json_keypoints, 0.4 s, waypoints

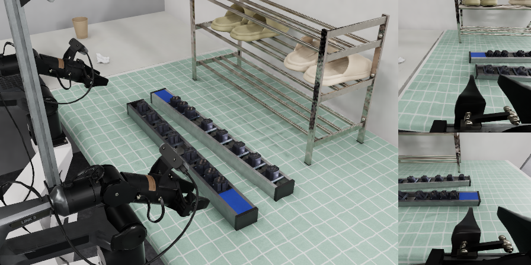R 169 -302 134, 86 -2 -50, -1 -100 1, 54. L 182 309 157, 87 7 -48, 6 -100 -2, 54. Camera -214 -938 777, 44 72 -54, 85 -52 0
{"right": {"points": [65.2, -299.8, 194.6, 169.3, -264.9, 133.7, 168.5, -338.4, 134.7]}, "left": {"points": [77.5, 301.1, 214.8, 184.7, 272.2, 156.1, 180.0, 346.1, 157.9]}}

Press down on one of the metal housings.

{"right": {"points": [108.4, -298.5, 239.3, 190.3, -288.8, 151.5, 190.3, -308.8, 151.6]}, "left": {"points": [147.4, 292.2, 280.5, 235.3, 288.3, 198.3, 233.8, 308.2, 198.2]}}
